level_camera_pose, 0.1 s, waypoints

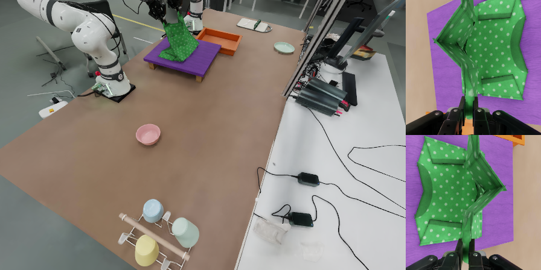R -217 472 1194, 48 87 -7, 82 -48 -30, 12. L -135 472 1373, 37 88 -29, -80 46 39, 12. Camera 771, 5 82 57, 100 -6 0
R446618549548587493582452470012 L466618593537588471420546539012

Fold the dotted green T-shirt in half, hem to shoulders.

R432639548562577484571437470000 L456637601551578465427561530000
